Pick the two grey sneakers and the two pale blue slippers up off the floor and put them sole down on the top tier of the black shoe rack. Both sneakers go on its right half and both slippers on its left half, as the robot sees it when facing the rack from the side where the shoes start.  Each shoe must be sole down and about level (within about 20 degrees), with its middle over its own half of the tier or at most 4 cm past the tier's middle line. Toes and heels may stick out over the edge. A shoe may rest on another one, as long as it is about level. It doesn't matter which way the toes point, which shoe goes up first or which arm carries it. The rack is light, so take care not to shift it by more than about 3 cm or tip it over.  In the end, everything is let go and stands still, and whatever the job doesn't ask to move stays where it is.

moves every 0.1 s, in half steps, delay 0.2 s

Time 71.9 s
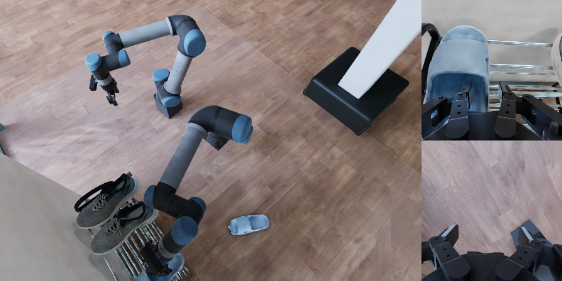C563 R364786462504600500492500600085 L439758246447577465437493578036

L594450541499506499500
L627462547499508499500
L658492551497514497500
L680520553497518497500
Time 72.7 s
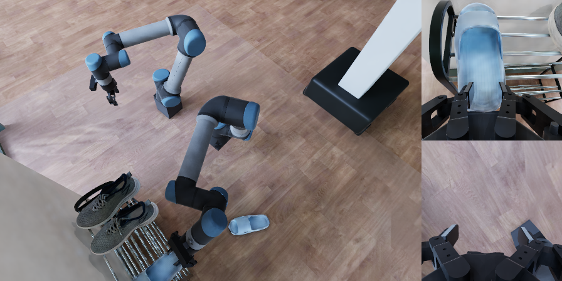C563 R364786462504600500492500600085 L464756254446578468443494582036

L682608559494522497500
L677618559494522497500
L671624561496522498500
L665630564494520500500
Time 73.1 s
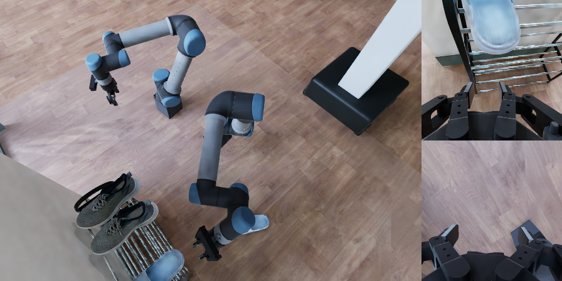C563 R364786462504600500492500600085 L487768260445578472451496587036

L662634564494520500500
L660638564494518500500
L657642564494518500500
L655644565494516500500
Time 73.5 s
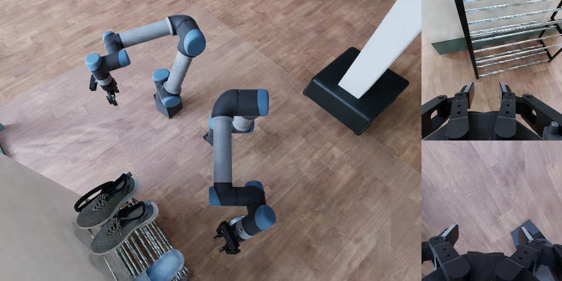C563 R364786462504600500492500600085 L507784267443578476459498591036

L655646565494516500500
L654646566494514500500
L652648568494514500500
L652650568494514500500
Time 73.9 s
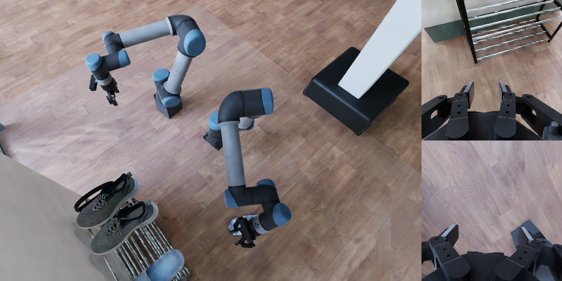C563 R364786462504600500492500600085 L525801275442578478466501594036

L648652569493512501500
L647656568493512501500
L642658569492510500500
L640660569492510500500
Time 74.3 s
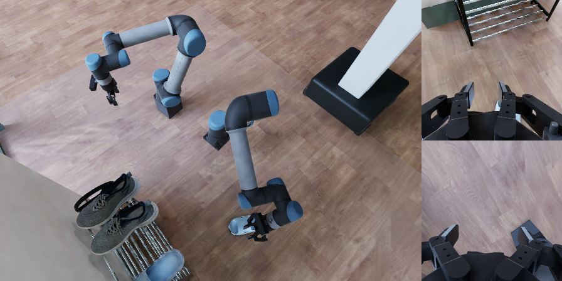C563 R364786462504600500492500600085 L543820283441578480471503596036

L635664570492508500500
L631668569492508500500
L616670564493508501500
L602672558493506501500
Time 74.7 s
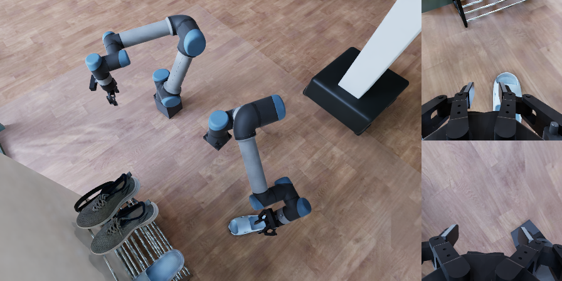C563 R364786462504600500492500600085 L560839291440577480476506597036

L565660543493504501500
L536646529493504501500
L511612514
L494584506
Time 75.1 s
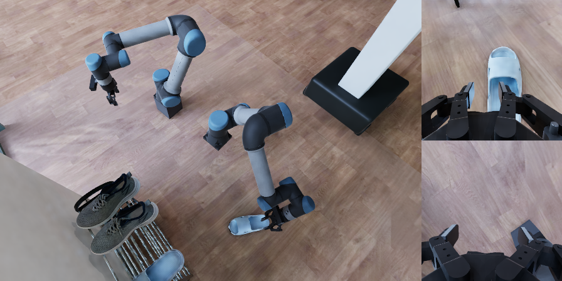C563 R364786462504600500492500600085 L572859297439577480478509597036

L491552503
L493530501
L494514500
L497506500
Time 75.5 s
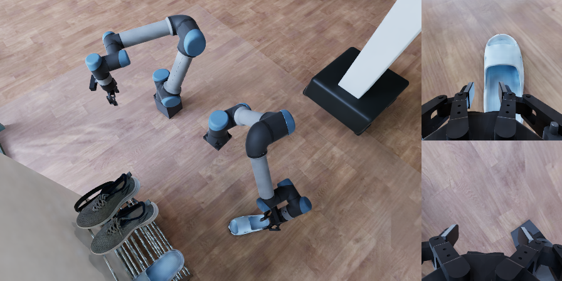C563 R364786462504600500492500600085 L573871299439576479479510597036

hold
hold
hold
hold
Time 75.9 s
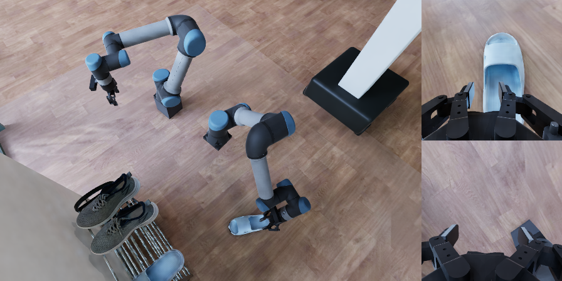C563 R364786462504600500492500600085 L572872299439576479479511597036

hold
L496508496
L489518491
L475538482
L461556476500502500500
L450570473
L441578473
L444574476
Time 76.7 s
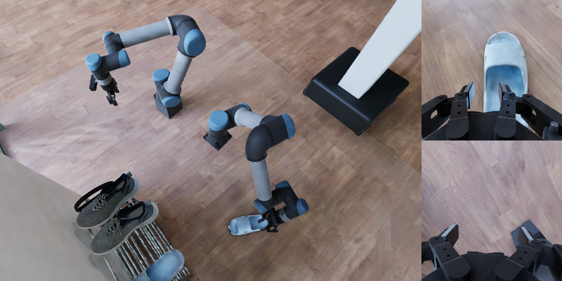C563 R364786462504600500492500600085 L570876297438576479479511597036

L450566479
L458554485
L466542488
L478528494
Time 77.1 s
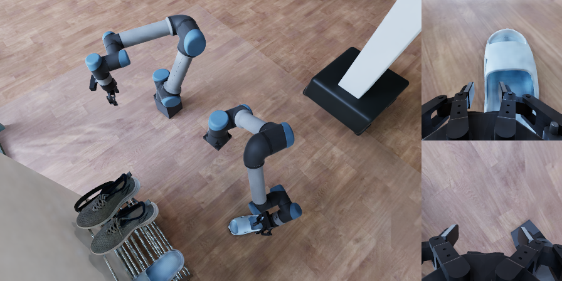C563 R364786462504600500492500600085 L563884294438576479480511597036

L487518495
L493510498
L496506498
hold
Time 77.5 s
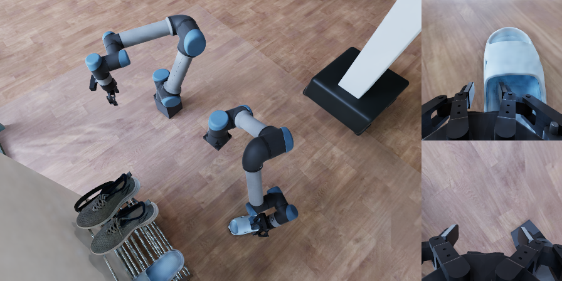C563 R364786462504600500492500600085 L560888293438576479480511597036

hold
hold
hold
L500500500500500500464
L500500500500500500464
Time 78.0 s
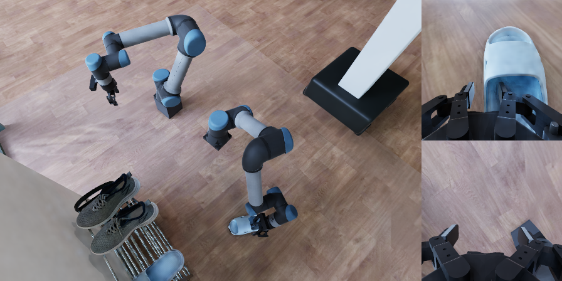C563 R364786462504600500492500600085 L559889293438576479480511597036

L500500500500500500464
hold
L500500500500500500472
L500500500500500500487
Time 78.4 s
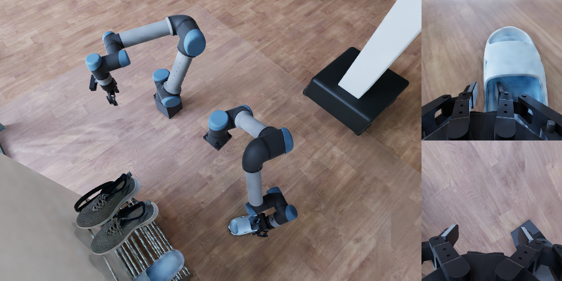C563 R364786462504600500492500600085 L559889293438576479480511597020

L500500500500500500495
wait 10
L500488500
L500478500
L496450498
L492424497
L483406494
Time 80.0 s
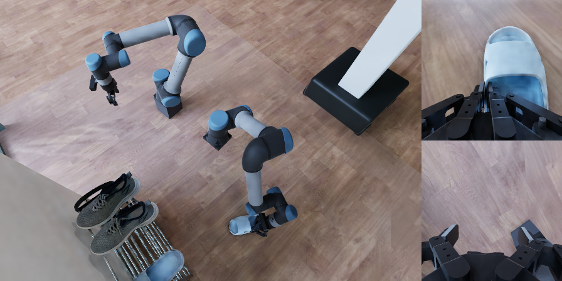C563 R364786462504600500492500600085 L559889293438576479480510597004

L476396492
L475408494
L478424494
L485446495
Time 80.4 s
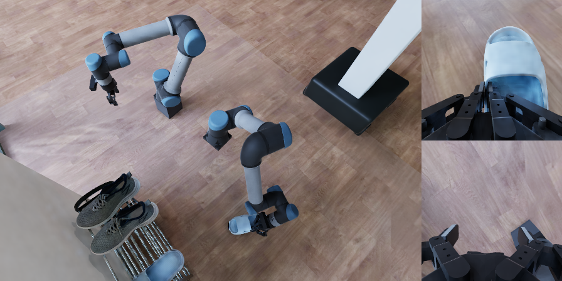C563 R364786462504600500492500600085 L558880293438576480480510597004

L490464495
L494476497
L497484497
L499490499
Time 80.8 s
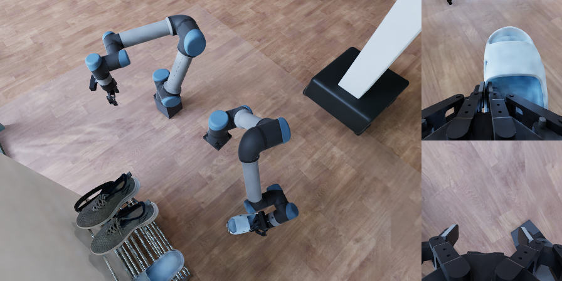C563 R364786462504600500492500600085 L555873292438576480480510597004

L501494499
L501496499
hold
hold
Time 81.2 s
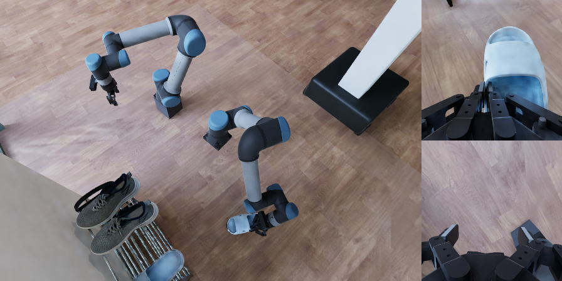C563 R364786462504600500492500600085 L555872292438576479480510597004

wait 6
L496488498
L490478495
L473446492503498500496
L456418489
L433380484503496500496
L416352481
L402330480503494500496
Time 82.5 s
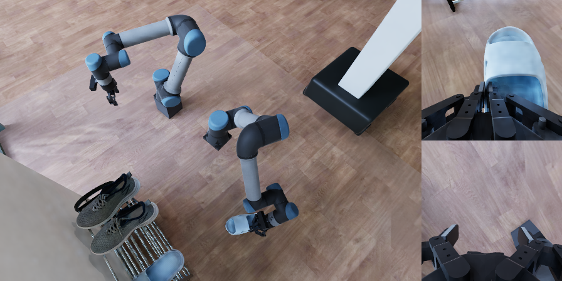C563 R364786462504600500492500600085 L553866291438576479480510597004

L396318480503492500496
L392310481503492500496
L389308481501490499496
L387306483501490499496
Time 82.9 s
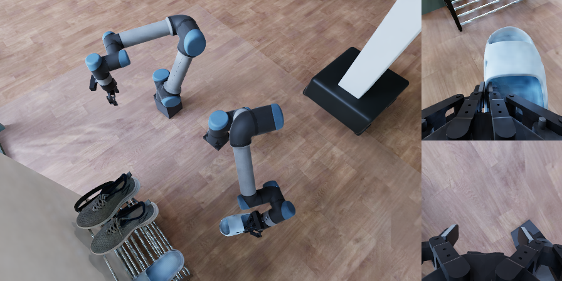C563 R364786462504600500492500600085 L542846288439576478477510597004

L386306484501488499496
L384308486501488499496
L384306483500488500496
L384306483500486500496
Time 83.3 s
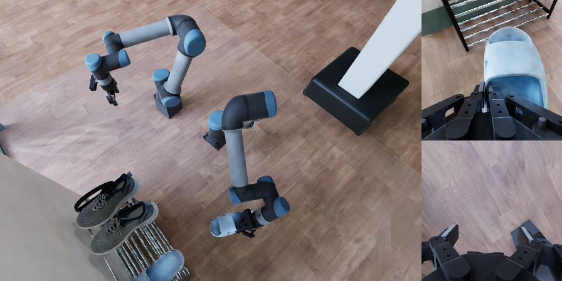C563 R364786462504600500492500600085 L529822285440576476473509596004

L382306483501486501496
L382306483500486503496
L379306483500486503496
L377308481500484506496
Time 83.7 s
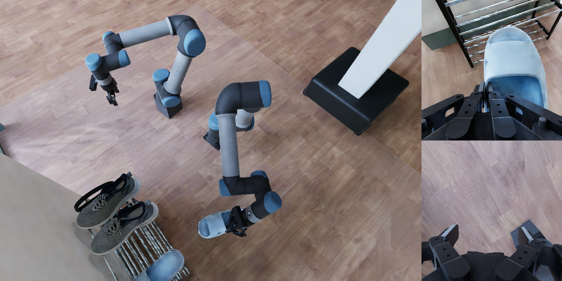C563 R364786462504600500492500600085 L515799283441576473468509594004

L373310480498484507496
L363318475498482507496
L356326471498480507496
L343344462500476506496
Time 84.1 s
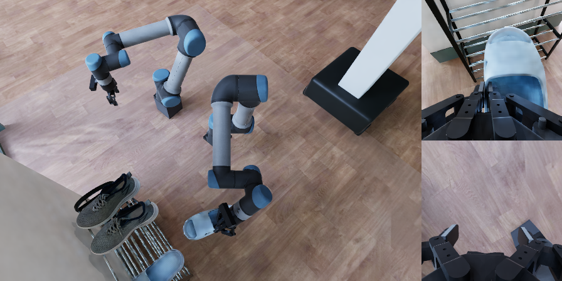C563 R364786462504600500492500600085 L500776281442575469462509592004

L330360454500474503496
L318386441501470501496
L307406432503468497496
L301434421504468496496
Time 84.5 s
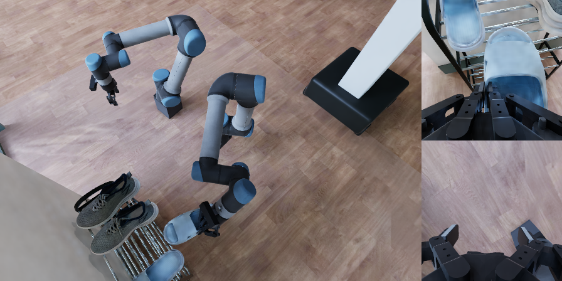C563 R364786462504600500492500600085 L482757276443574463454508588004

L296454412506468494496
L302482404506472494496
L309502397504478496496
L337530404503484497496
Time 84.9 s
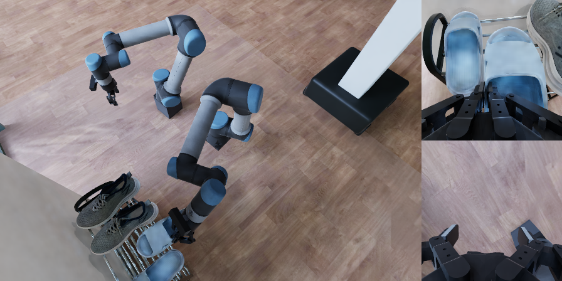C563 R364786462504600500492500600085 L459747267449575457443507582004

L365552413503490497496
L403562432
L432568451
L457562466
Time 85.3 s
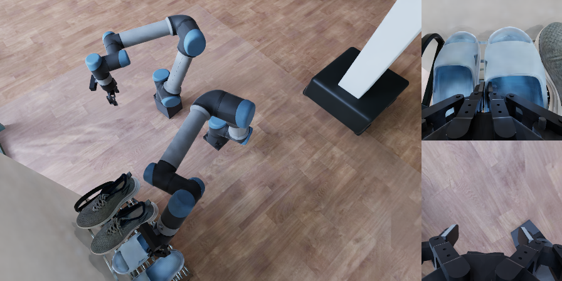C563 R364786462504600500492500600085 L440748256454576455437507577004

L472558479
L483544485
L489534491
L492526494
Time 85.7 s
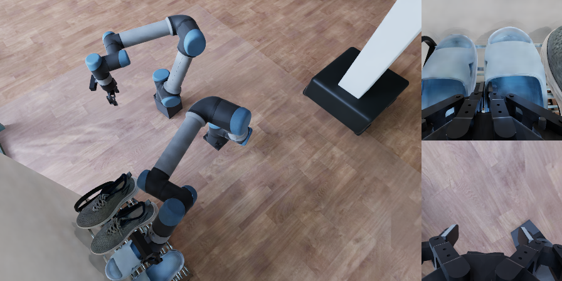C563 R364786462504600500492500600085 L434754252454576455436507577004

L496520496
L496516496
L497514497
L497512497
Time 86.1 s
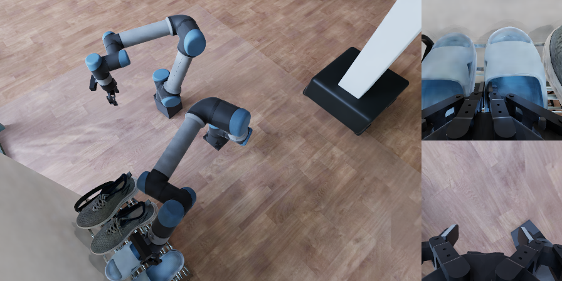C563 R364786462504600500492500600085 L433756251454576455436507576004

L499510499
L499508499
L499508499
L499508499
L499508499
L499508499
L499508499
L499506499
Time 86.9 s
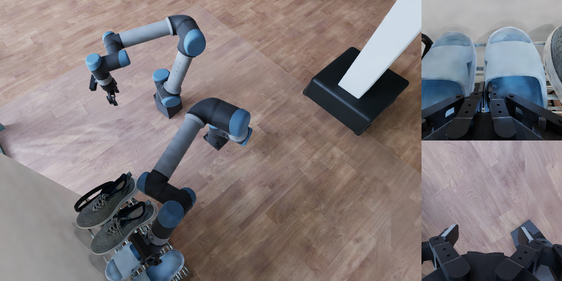C563 R364786462504600500492500600085 L433757251454577455436507576004

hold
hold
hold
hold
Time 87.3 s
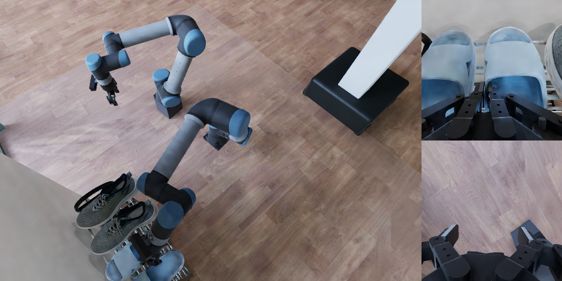C563 R364786462504600500492500600085 L433758251455577455436507576004

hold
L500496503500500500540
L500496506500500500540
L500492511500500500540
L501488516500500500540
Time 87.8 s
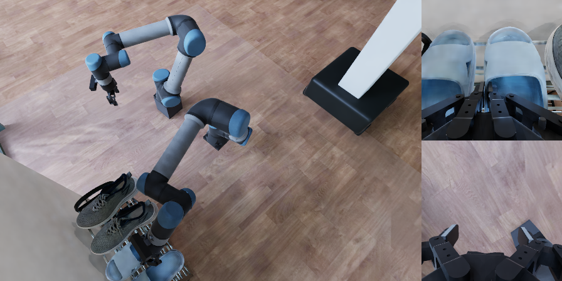C563 R364786462504600500492500600085 L432758251455577455436507576004

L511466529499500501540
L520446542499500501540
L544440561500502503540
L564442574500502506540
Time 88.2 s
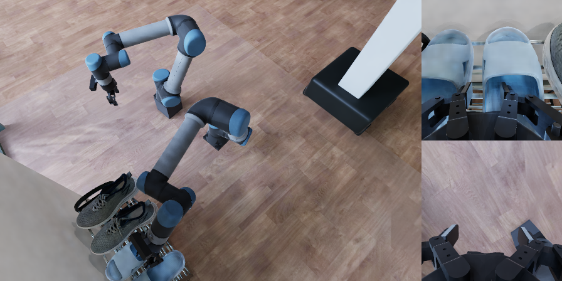C563 R364786462504600500492500600085 L433757252455577455436507576042

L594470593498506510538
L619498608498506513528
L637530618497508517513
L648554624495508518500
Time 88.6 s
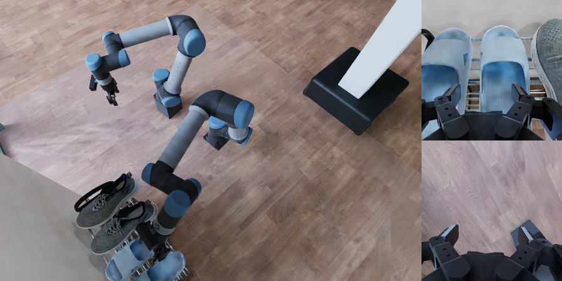C563 R364786462504600500492500600085 L439752260453576456437506577077

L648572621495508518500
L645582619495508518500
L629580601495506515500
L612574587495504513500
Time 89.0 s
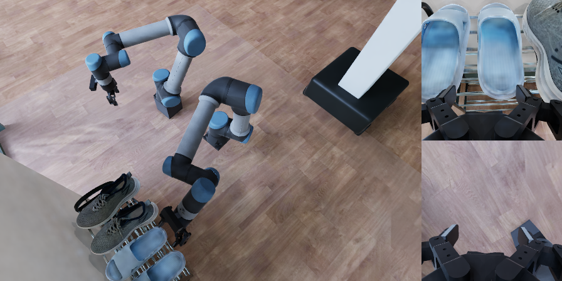C563 R364786462504600500492500600085 L455758274446572457439502579085

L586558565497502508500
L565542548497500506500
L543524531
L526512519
